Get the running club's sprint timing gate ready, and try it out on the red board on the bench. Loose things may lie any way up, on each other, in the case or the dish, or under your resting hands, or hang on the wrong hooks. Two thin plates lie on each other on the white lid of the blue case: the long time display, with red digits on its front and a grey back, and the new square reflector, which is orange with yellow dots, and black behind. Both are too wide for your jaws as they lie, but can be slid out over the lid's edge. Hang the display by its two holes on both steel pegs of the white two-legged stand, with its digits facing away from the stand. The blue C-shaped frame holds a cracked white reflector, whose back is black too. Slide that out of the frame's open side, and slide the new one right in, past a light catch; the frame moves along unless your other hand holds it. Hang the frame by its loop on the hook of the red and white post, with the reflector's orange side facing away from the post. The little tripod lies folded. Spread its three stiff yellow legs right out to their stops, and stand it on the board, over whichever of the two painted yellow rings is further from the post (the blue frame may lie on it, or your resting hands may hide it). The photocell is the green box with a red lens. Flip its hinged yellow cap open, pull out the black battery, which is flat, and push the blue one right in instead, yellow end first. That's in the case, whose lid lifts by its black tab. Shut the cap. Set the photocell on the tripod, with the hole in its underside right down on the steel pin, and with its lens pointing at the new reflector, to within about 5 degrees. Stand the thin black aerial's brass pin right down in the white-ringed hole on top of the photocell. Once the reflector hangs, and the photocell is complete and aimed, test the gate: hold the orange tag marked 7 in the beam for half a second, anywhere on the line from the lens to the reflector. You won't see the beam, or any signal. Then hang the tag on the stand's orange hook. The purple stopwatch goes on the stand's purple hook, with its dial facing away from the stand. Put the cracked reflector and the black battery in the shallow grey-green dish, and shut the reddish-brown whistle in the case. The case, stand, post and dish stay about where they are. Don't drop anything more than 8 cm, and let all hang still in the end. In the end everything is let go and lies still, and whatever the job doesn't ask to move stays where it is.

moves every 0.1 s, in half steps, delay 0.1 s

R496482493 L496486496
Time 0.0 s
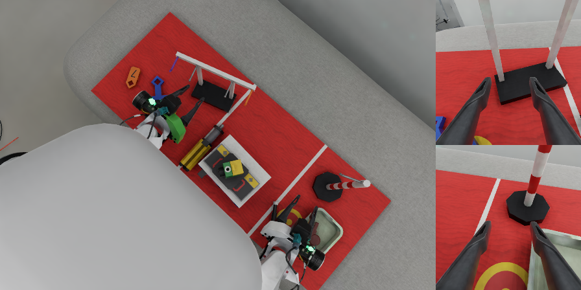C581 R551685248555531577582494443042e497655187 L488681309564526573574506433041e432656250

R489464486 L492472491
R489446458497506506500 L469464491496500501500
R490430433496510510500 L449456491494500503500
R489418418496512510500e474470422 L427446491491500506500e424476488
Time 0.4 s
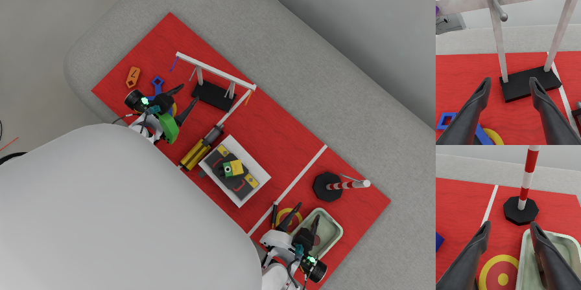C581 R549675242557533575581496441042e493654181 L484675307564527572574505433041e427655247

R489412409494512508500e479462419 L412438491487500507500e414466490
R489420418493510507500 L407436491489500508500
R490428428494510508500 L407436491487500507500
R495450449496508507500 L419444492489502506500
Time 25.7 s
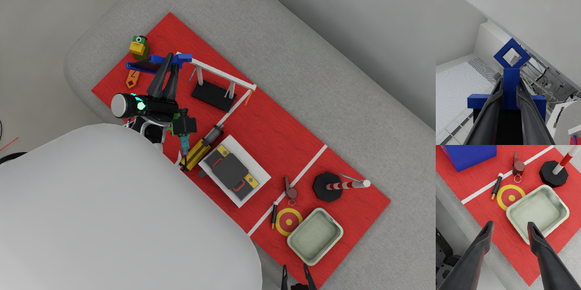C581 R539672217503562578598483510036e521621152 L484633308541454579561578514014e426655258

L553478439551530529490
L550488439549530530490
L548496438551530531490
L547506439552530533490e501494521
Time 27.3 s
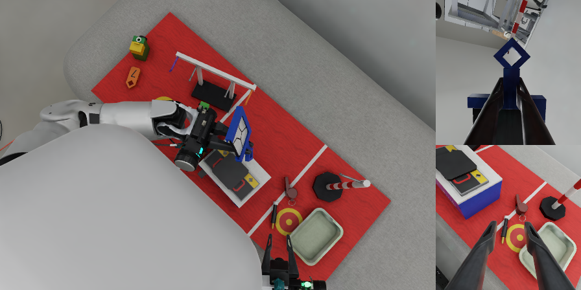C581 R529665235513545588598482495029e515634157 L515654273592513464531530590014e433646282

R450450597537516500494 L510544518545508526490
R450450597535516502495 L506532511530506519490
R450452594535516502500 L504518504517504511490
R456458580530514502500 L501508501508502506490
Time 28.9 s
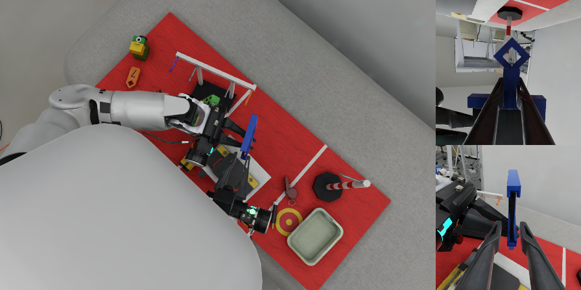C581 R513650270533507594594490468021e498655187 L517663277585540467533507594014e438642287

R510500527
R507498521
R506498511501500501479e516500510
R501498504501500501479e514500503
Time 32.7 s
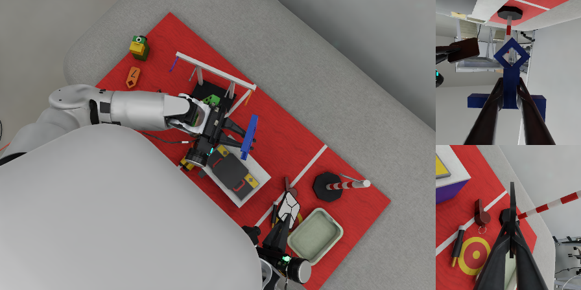C581 R537670241548534580565424493004e516643165 L517663277585540467533507594014e438642287

R582552458452502452497
R569544465462502459497
R558538471468500464497
R537524480477500477497
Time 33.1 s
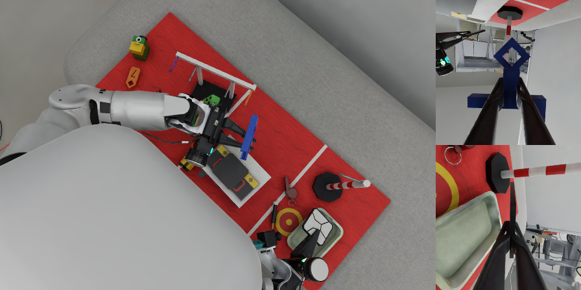C581 R553680233562540568536409520004e521641166 L517663277585540467533507594014e438642287

R523514489487500487497
R510506496494500494497
hold
hold
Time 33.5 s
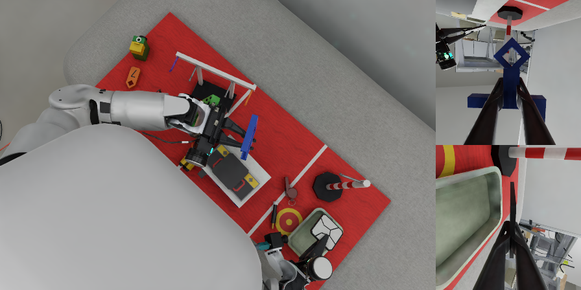C581 R558683230566540564528408528004e522641167 L517663277585540467533507594014e438642287

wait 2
R496518501497502500497
R493536501
R494534500
R497526500
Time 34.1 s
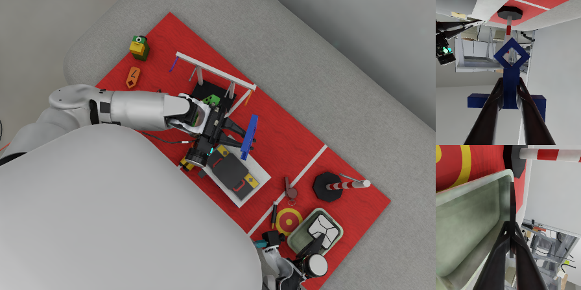C581 R557687231566541563528409529004e521643169 L517663277585540467533507594014e438642287

R499512501500500500514
R499502501500500500514
R500500500500500500510
hold
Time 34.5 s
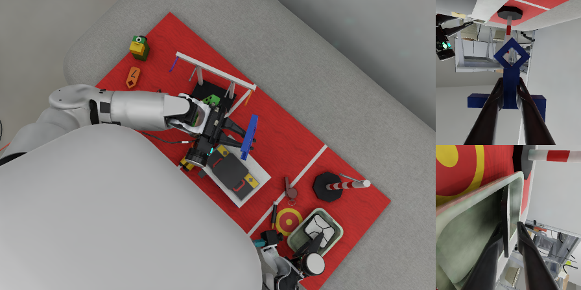C581 R556690231566541563528409529015e520645170 L517663277585540467533507594014e438642287

hold
hold
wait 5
R489494491 L499492507496498507490
R477486480 L497484514493496513490
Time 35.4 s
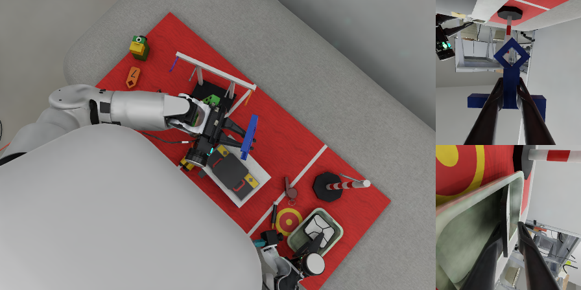C581 R556689230566541563529409529016e520644170 L517663277585541467532508594014e438642287

R470482484497498503500 L493464530486490525490
R469480494496498507500 L487452544477486539490
R457472525491494523500 L476450552474484545490
R447466552487492535500 L467454558474484551490
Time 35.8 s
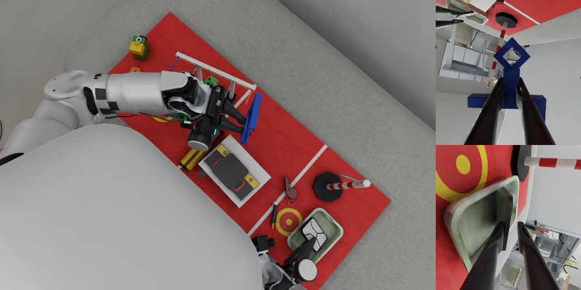C581 R549685229563546563533411532016e520642167 L514656284576557467520528594014e439637292

R436456575487490544493 L463460559474482551490
R423454584487488552493 L461464561474480551490
R417456590490486555494 L464474561476480549490
R415462590490486555500 L469478562476478547490
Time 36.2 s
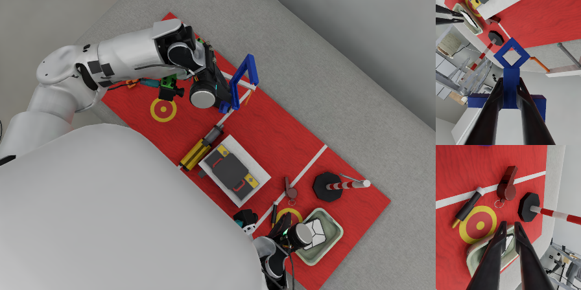C581 R536679242540570559556430544010e521645172 L507650295556574463495548588014e441628297

R409472590487486552500 L486490551479480535490
R408480589483486551500e498514615 L503498542483482523490e537462506
R405490586477482545494e505494619 L508504528489486514490e530466504
R408496580470480535494 L513502521497490506490
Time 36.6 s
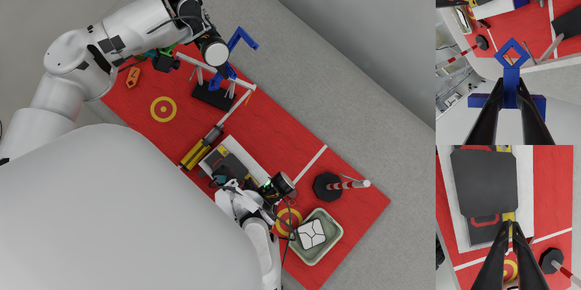C581 R514674262497587549574469560003e518651197 L503648307540581457465557575014e448620299

R419502566469482525500 L508502509
R432506553472484517500
R455504534479490510500e500468562
R472500520487494504500e514470540
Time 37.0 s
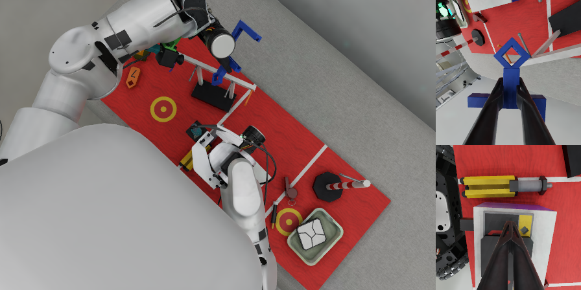C581 R498675275476593527569497572000e514647217 L504648309541581457462557573014e451618299

R494502508494496500500 Le499486504
R497500503 Le499486504
L499500504
hold
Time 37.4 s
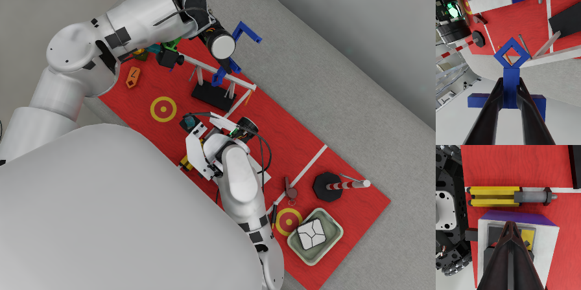C581 R496675276474594523568501574000e516644221 L504648309540581457463557573014e451616299

hold
R501510501
R503518500
R501520499
R501524499500502500500e517492500
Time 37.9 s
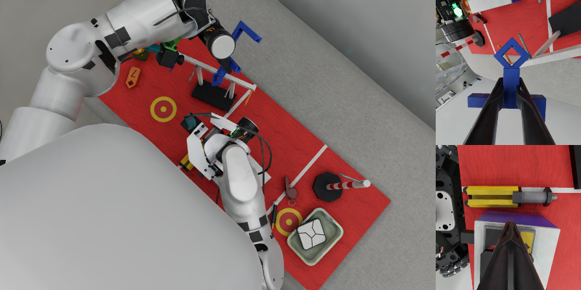C581 R496677277474594523568501574000e516644221 L504648309540581457463557573014e451616299

R509514492e531490495
R523504483
R511500489
R501502496
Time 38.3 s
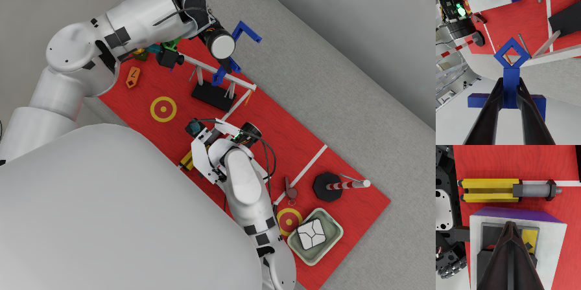C581 R498680275474594523568500573000e520643220 L504648309540581457463557573014e451616299

R500496500
R499492501
R506494494e525484500
R513496487e534482495
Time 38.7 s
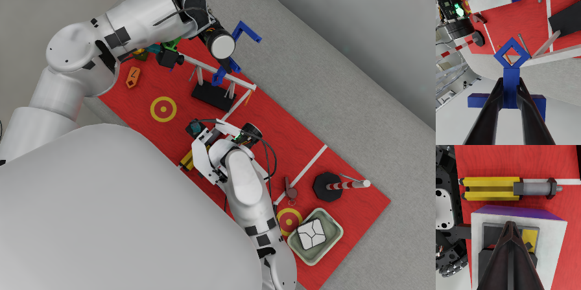C581 R498679274474594523568501573000e521643219 L504648309540581457463557573014e451616299

R524500482
R518500482
R518502479
R520500477
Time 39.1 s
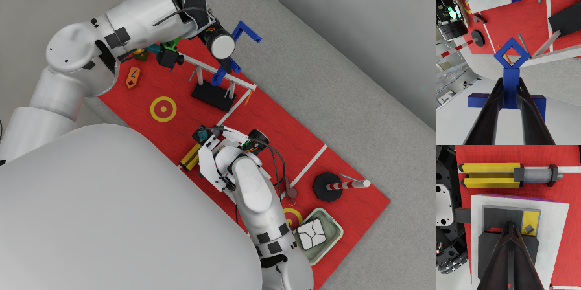C581 R502679271474594523568500573000e526641217 L504648309540581457463557573014e451616299

R520500477e527488482
R520502477e528484483
R523500480
R520500480
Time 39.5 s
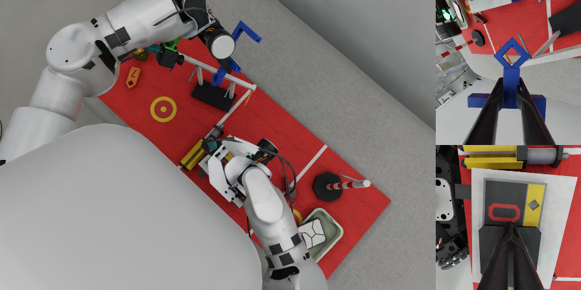C581 R506679266474594523568501573000e531639212 L504648309540581457463557573014e451616299

R518500479
R520502477
R517502480
R514500483
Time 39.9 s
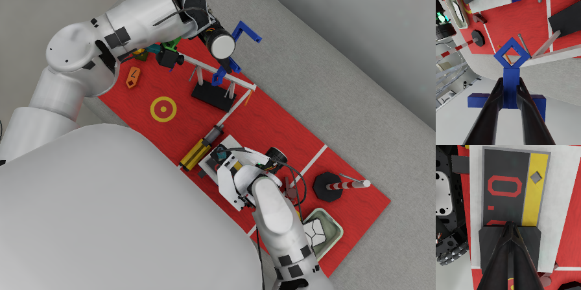C581 R510679262475594523568500573000e534638208 L504648309540581457463557573014e451616299

R507500490e511490492
R501500496e507492499
R499494501
R494488506
